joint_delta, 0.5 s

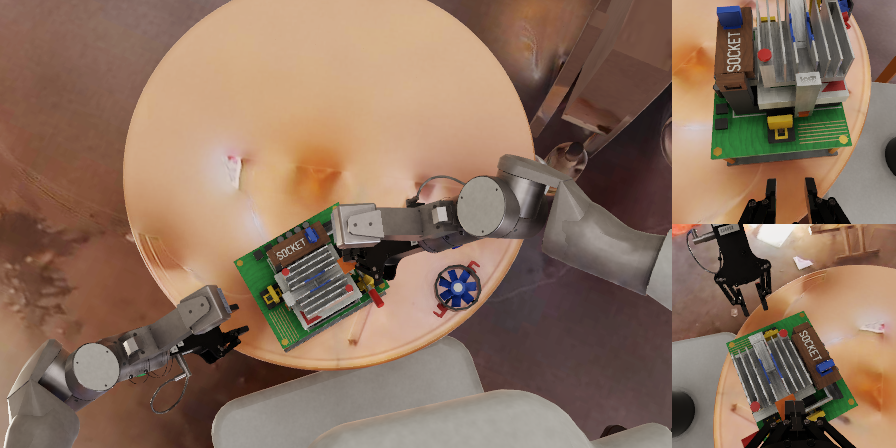R joints 19 47 -59 -99 14 23 33, 320 -53 175, 13 63 -76, 98 -20 -1, 0. L joints -14 46 62 -78 -13 -4 -34, 298 123 77, 11 -70 -71, -99 -15 0, 26. Camera 113 32 1304, 22 -7 -97, -30 -95 0

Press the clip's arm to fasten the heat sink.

R477500503525506443486500 L499500500502500497498499
